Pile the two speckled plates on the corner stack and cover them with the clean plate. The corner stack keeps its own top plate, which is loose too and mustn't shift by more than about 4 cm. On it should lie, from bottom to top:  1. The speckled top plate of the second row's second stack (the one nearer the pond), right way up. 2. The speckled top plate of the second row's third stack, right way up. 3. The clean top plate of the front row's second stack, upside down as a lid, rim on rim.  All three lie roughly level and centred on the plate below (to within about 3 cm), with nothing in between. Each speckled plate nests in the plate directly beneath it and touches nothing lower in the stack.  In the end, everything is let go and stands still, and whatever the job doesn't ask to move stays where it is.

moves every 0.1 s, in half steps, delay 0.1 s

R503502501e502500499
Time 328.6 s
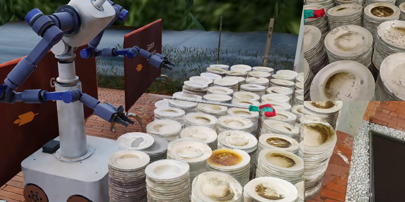C520 R474648589587537467477470407083e324627624 L535635799588537469467501406082e388620851

R509512507508500499500e508504499 L501506502
R521518516518502496500e515508495 L501506502
R532524523523502492500e523510492
R541528532528500490500e530512489
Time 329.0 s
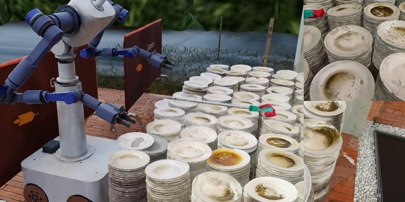C520 R477649591588537469476478405083e326628623 L535635799588537469467501406082e388620851

R548534540535500490500e535514485
R556538548539500490500e543516482
R561540557543500489500e548516479
R561540563547500489500e551514477
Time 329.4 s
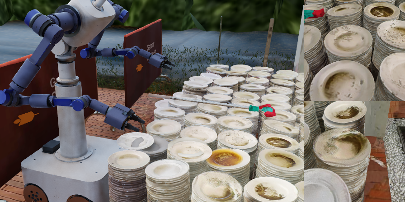C520 R486655598591536477475502403083e332630621 L535635799588537469467501406082e388620851

R565544572548498491500e557514475
R564546577549498493500e560512472
R564544583549496495500e565508468
R557546586550496497500e565506468
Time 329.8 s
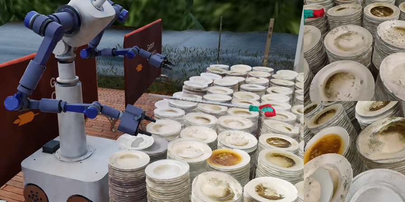C520 R500664612594534491477539411083e344633615 L535636799588537469467502406082e388620851

R553550587551496499500e567502467
R546552585548494502500e568498465
R538554580544494505500e567494463
R528556573541494508500e567492463
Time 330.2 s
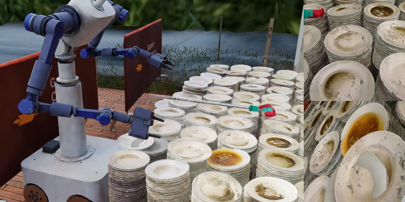C520 R512675633594533508480573435083e359633607 L535636799588537469467501406082e388620851

R523556562538494510500e565488463
R517556551536496510500e564484464
R510556539534498511500e562482465
R505556526528498511500e558480466
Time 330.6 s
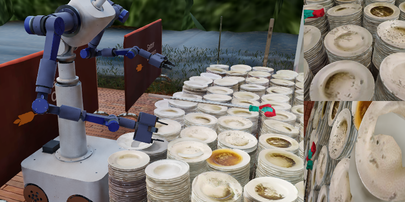C520 R516686645592534521476588459083e373631599 L535636799588537469467501406082e388620851

R501554515524498513500e554478468
R499550503522498513500e549476470
R498546494517498513500e545478471
R497540486510500511500e539478477
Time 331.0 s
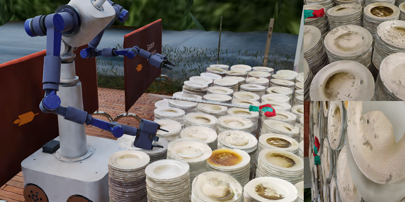C520 R516697647588537529469592477083e383626592 L535636799588537469467501406082e388620851

R499536479510502511500e533480480
R499530479510502509500e530482483
R498524482506500506500e522486485
R499518485506500506500e516490490
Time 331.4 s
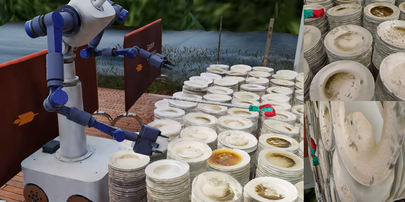C520 R516703643586540531463592485083e390622588 L535636799588537469467501406082e388620851

R499512492e509494495
R499506498e506498498
R498506501
R500506500
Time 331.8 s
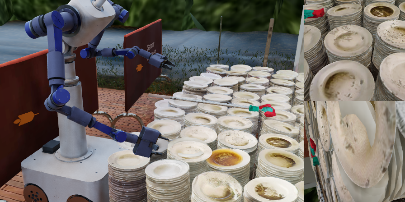C520 R516705641585541532461591486083e392621586 L535636799588537469467501406082e388620851

R500504500
R498504501
R498504501
R498506501
R500506500
R501504502
R499504503
R498504501
R500504500
R500504500
R499506503
R508510505
R519514510
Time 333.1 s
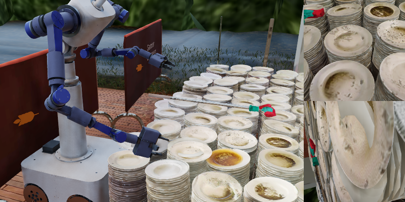C520 R516705641585541532461591486083e392621587 L535636799588537469467501406082e388620851

R523516515
R523516515
R523516515
R522516513
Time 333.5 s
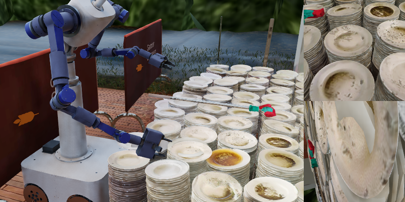C520 R520708643585541532461591486083e397621590 L535636799588537469467501406082e388620851

R522516513
R517510511
R517510511
R520512510
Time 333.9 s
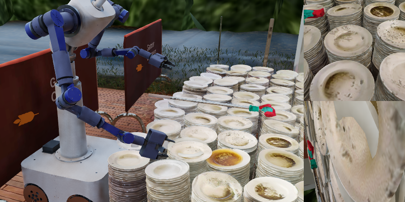C520 R524710645585541532461591486083e402622594 L535636799588537469467501406082e388620851

R515508507
R515508507
R520510510
R521508511
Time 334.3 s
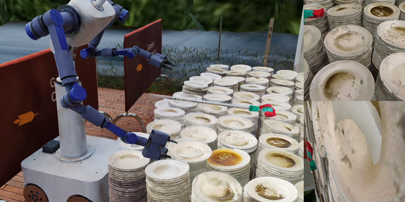C520 R528712647585541532461591486083e407621597 L535636799588537469467501406082e388620851

R518508508
R515506505
R513506506
R503508503498500501484
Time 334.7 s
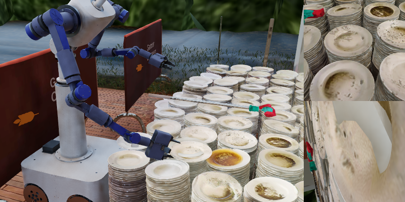C520 R532712648585541532461591487083e411621600 L535636799588537469467501406082e388620851

R498508501498500501484
R496510499499500503478
R496510499499500503484
R496510499500500500478
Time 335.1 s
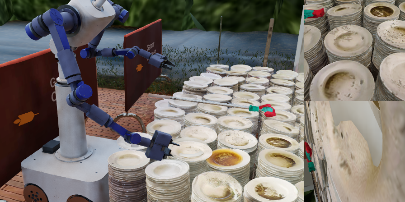C520 R532714648585542531461591486055e412621601 L535636799588537469467501406082e388620851

R496510499500500500484
R496510499499500503478
R496510499499500503484
R496512499500500500480
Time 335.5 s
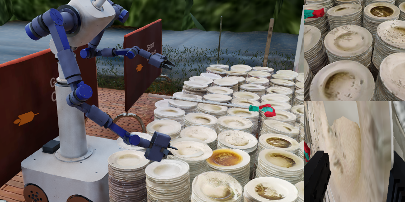C520 R530715647585542532461591486024e412621602 L535636799588537469467501406082e388620851

R496512499500500500487
R498508501499500503490
R500504500
hold
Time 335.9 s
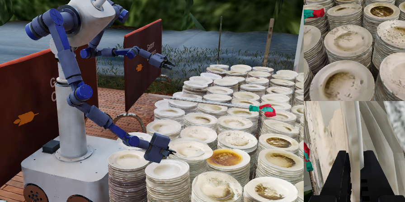C520 R530717647585542532461591486004e412622602 L535636799588537469467501406082e388620851

hold
hold
R498496501
R500486500
R497480499501500497497
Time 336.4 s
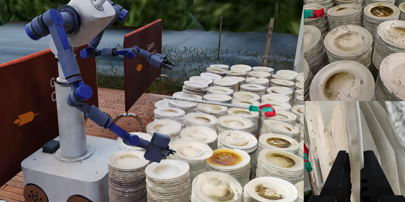C520 R530716647585543531460590485004e411621601 L535636799588537469467501406082e388620851

R496474499
R496472499501502496497
R497472499502502495497
R495472498
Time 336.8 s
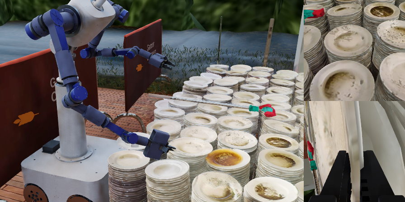C520 R529711647586540531463592486004e407622598 L535636799588537469467501406082e388620851

R495474498501500497497
R497480499
R497478499501500496497
R497474499
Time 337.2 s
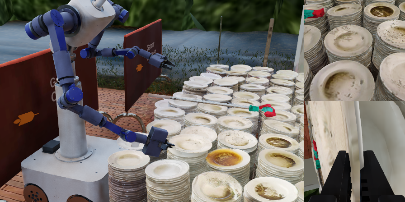C520 R528706647587538532464593487004e403622595 L535636799588537469467501406082e388620851

R496472499503500497497
R496472499502500495497
R497472499
R497474497503500497497
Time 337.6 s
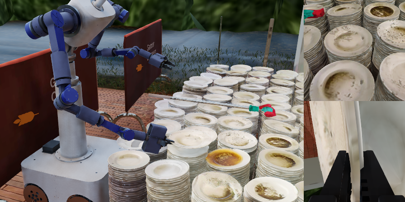C520 R527701647588535532467594488004e400622593 L535636799588537469467501406082e388620851

R497478499
R498490501
hold
hold
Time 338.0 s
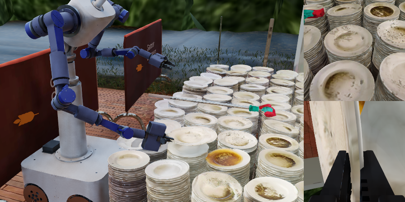C520 R526697646589533533469594489004e397622590 L535636799588537469467501406082e388620851

hold
hold
R479512501e487504498
R419540500496496501497e450506486
R346570496495492504497e409506471
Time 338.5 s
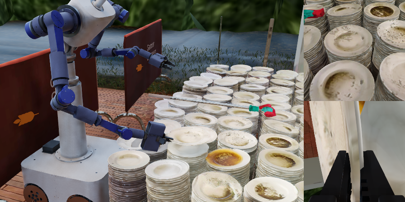C520 R523698646589533533470595488004e394622590 L535636799588537469467501406082e388620851

R285586493494490506497e378498461
R250580491491490505497e364486458
R242564487492494507497e364472460
R264542483493498509497e380462463
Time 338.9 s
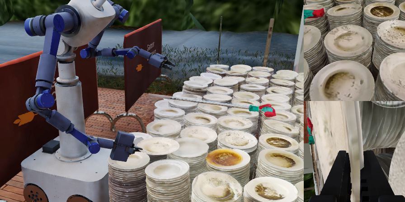C520 R477713646585537537468593480004e371620583 L535636799588537469467501406082e388620851

R311522483492498507497e408462470
R383510489496500506497e446474481
R456504495e480490492
R494500500
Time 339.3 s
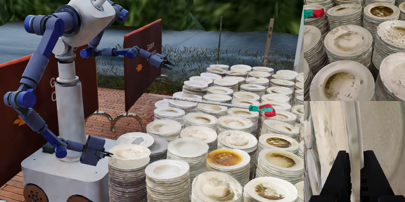C520 R444718642583543536464590475004e354614577 L535636799588537469467501406082e388620851

hold
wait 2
R498512501
R499524503
R499528504
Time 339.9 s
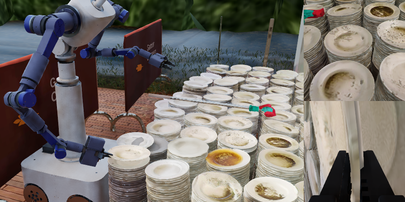C520 R444720642583543536464590475004e354615578 L535636799588537469467501406082e388620851

R500524506
R501520502
R500518500
R501508502499500498514
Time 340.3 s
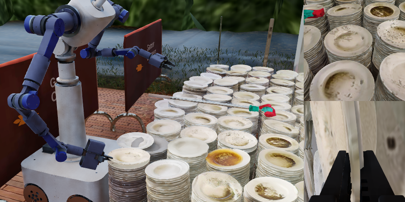C520 R444724643583543536464590475004e356618581 L535636799588537469467501406082e388620851

R504500505499500498508
R503496503500500500512
R503496503501500502506
R493494498
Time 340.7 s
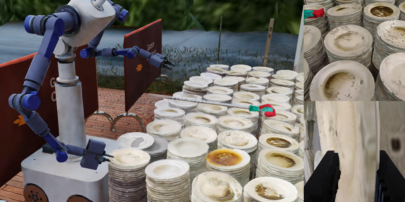C520 R445724644583542536465590475016e356618581 L535636799588537469467501406082e388620851

R485492493
R478490493
R475490490
R485496493
